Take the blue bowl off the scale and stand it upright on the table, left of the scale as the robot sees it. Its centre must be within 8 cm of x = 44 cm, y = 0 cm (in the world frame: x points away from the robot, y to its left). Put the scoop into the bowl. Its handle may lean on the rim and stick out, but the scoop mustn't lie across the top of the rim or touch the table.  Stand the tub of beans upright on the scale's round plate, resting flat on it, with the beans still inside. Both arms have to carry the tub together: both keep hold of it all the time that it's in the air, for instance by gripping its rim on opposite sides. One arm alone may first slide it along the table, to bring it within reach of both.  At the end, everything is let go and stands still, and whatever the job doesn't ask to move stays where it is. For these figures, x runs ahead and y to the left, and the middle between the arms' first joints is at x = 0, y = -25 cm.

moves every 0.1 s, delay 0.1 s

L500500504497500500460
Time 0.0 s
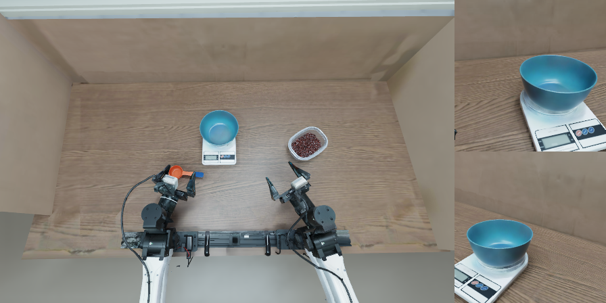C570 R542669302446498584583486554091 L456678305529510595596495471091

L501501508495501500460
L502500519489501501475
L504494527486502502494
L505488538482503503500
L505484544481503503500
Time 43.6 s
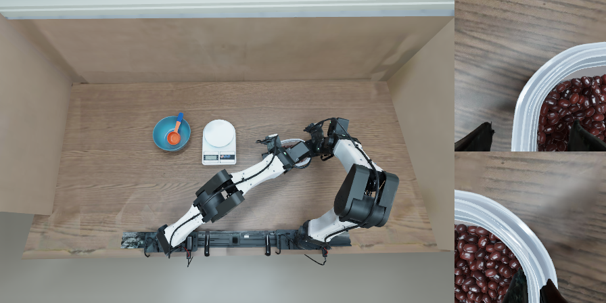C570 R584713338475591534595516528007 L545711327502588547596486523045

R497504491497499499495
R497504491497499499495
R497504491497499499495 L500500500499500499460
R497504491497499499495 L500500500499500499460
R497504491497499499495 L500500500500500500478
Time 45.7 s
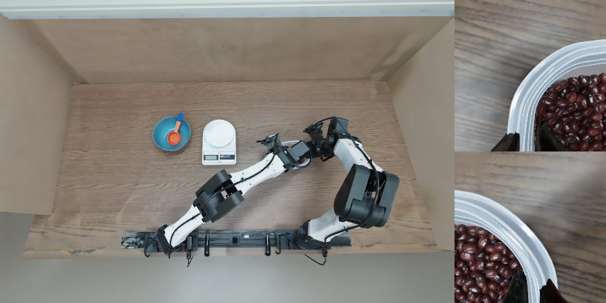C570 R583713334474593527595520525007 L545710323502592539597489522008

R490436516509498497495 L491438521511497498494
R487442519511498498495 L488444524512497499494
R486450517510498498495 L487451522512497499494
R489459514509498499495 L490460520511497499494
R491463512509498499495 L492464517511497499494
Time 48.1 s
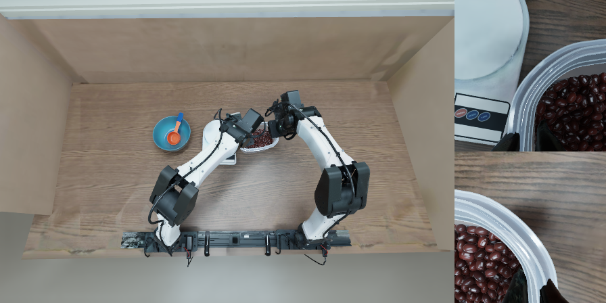C570 R544695350477594527595516525007 L506693340504592539597487522008

R434480528506498500495 L435476531508498501494
R435481527506499501495 L436477530508499501494
R435481526505499501495 L437477530508499501494
R443489522505498501495 L445485526508499501494
R451496520506498501495 L453492523508499501494
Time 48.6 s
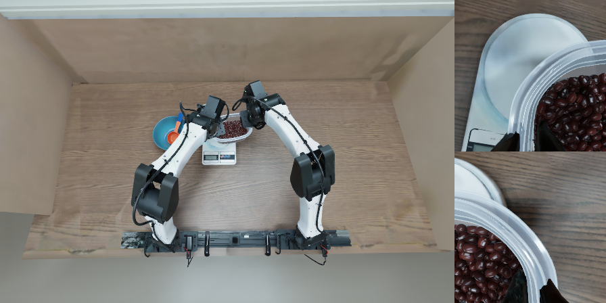C570 R518696361477593527595516526007 L480694350504592539596486523008

R468504512505498501495 L471499516508500502494
R480508509504498501495 L482502513508499502494
R491510505504498500495 L492504510507499502494
R495513502 L496506508506499501494
R497514500 L498507506504499501494
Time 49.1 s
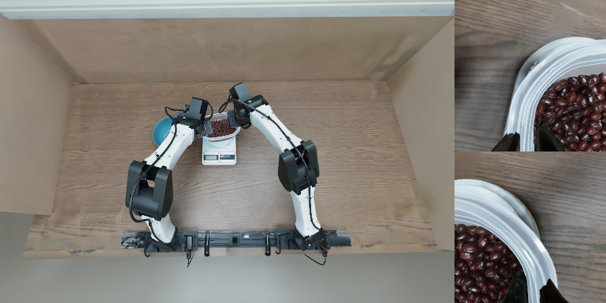C570 R508703365476592529595516527007 L471701354504591542596485523007

R498512500 L499506506504499501494
R498508501 L498501507504499501494
R498509498 L499502505503499501494
R499509496 L499501503
R499509496 L499501502
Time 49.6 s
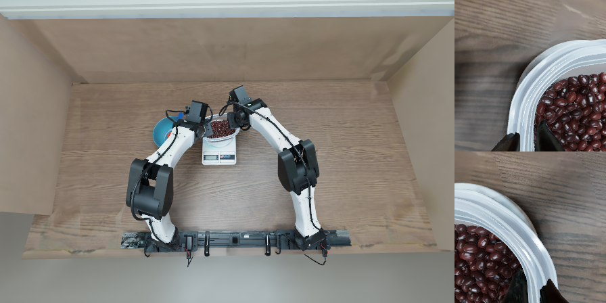C570 R508705366475591532595516527007 L470703355505589544596484522007

R499509495 L499501502
R499509495
R499509495
R499509495498498498495
R499509495498498498495
R499509496
R499504498498498499540 L500501501501498501539
R500500500498498499540 L500500500501498501539
R500498502499499499525 L500500499500498501525
R498491507
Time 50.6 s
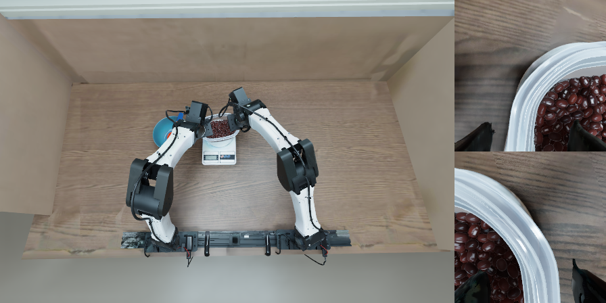C570 R509708364477593528595515526045 L470704356504589545596484522045

R497480510504499502500 L501493500
R497475511504499502500 L500487500
R497458512505499502500 L499468502
R498444514505499502500 L499449507503499500500
R504437517506499503535 L495432512507499499535
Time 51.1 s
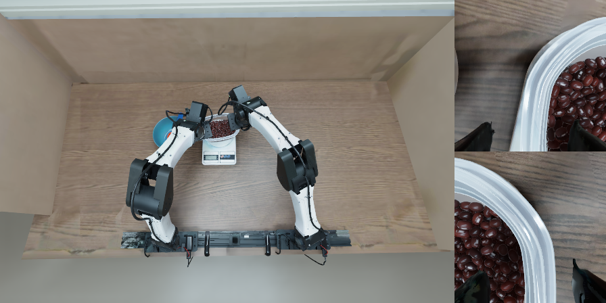C570 R509703363479594525595515526045 L469704352502592539597488523045

R510437519507499503535 L489425512509499498535
R515450516506498503517 L483431508510499498517
R522461517505499502500 L483438506511500498500
R520473514504499502500 L487451503509501498500
R514478512504498502500 L492459502507502498500
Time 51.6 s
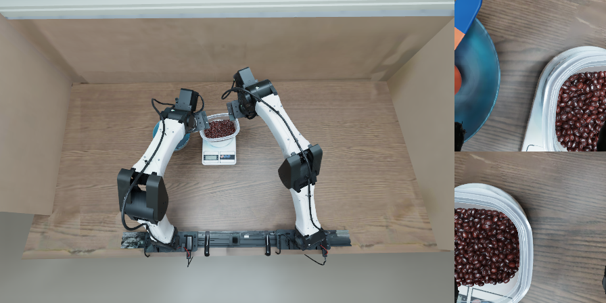C570 R514685365479594528595514526080 L462688353500592540596489525080

R507483509503498503500 L497464503507502498500
R504484508504498503500 L500465504508502497500
R503486508504499503500 L502466505508501497500
R503487507503499503500 L502467505508501497500
R503487508503499503500 L503469505508501498500
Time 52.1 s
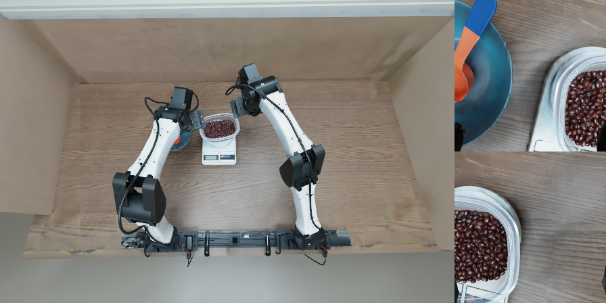C570 R516683366479594528595513527080 L460686352501592539596488524080

R502487508503499503500 L503469505508501498500
R502488508504499503500 L503470505507500498500
R502489507503499503500 L503470505507500498500
R502489507503499503500 L503469505508500498500
R502489506503499503500 L503471505508500498500
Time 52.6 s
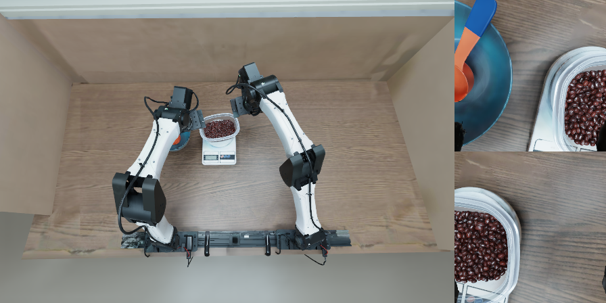C570 R516682366479594528595514527080 L460685352501592539596488524080

R503489507503499503500 L503471505507500498500
R503489506503499502500 L503471505507500498500
R503489506503499502500 L503471505508500498500
R502489506503500502500 L503471505508500498500
R503489507503500502500 L503472505507500498500
R503489507503500503500 L503472505507500498500
R502489507503500503500 L503471505508500498500
R502489507503500503500 L503471505508500498500
R502489507503500503500 L503472505507500498500
R502489507503500503500 L503472505507500498500
R502489507503500503500 L503471505508500498500
R502490506503500502500 L503471505508500498500
R501493504 L503472505507500498500
R500496502 L503472505507500498500
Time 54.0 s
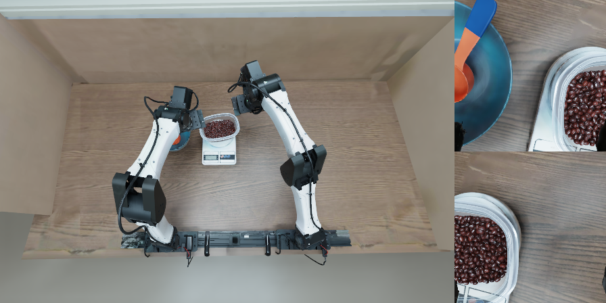C570 R517681368477593529595515527080 L460685352501592539596488524080

R499497501 L503472505507500498500
R499497501 L503471505508500498500
R499497501 L503471505508500498500
R499497501 L502475504507500498500
R499497501 L502479504506500498500
R499497501 L503481504505500498500
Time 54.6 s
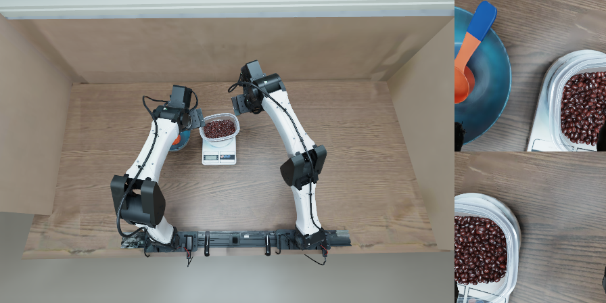C570 R517680368477593529595515527080 L460683353502591541596488524080

R499497501 L503481504505500498500
R499497501 L502481504505500498500
R499497501 L502481504505500498500
R499497501 L502481504505500498500
R499497501 L502481504505500498500
R499497501 L502481503505500498500
R499497501 L502482503505500499500
R499497501 L502484503504500499500
R499497501 L501487502503500499500
R500497501 L501488502503500499500
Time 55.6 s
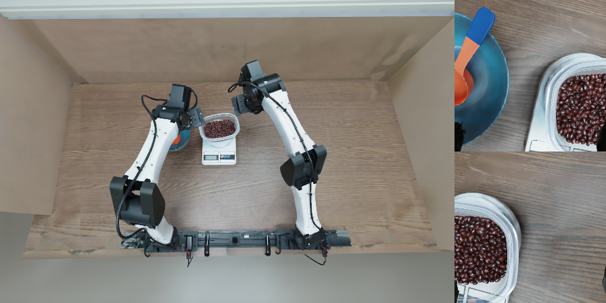C570 R517680368477593529595515528080 L460681353502590543596486523080

R500498501 L501490501
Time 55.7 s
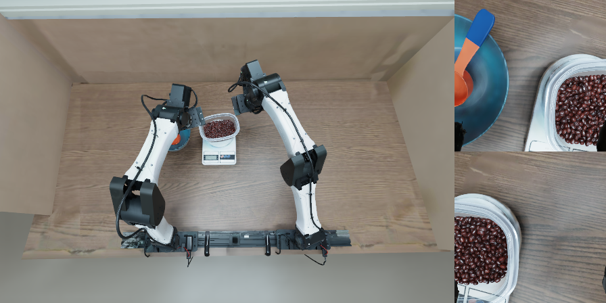C570 R517680368477593530595515528080 L460681353502590543596486523080

done
